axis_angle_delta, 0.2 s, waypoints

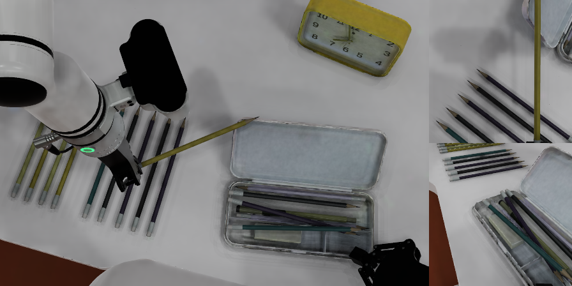R 249 -151 25, 29 69 -67, 92 -39 0, 0. L 277 161 80, 4 -13 -99, -81 -58 4, 6. Camera 109 9 752, 32 8 -94, 25 -97 0

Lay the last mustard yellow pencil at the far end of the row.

right position: 0.1 -0.1 0.0; rotation: -0.16 -0.97 -0.20 0.6
left position: -2.0 7.7 -2.0; rotation: 0.12 0.11 0.99 17.7; gripper: 0.2
